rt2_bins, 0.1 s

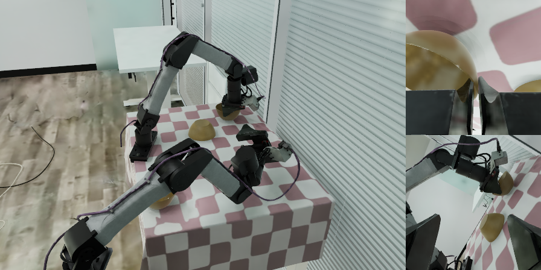R 411 201 143, 19 94 30, 44 19 -88, 86. L 317 550 50, 5 21 -98, -16 -96 -22, 5. Camera 336 -804 725, -8 86 -50, 100 9 0

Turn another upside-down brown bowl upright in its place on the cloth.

0 128 128 128 128 128 128 0 128 128 128 128 127 128 255
